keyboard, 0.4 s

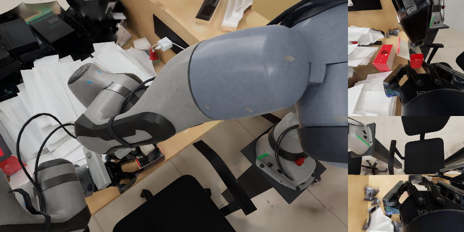R -70 711 250, 40 89 -22, -78 20 -59, 42. L -120 775 223, 76 50 42, 48 0 -87, 43. Camera 810, 1 88 47, 100 -1 0

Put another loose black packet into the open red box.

R> r1 x40
